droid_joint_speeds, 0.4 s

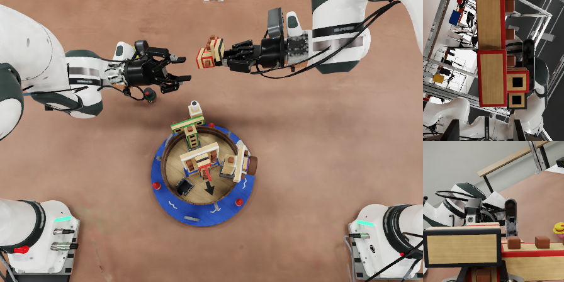R joints 44 10 -9 -129 111 125 -115, 435 -14 278, 6 97 -25, 90 -16 -41, 31. L joints 123 -33 -145 -133 -122 68 40, 413 82 260, -8 -96 25, 40 20 89, 55. Camera 0 1 849, 32 1 -95, 1 -100 0

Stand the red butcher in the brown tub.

[-0.01, 0.00, 0.00, 0.00, 0.00, -0.01, 0.00, 1.00, -0.06, -0.01, 0.04, 0.00, -0.03, 0.01, -0.01, 0.37]
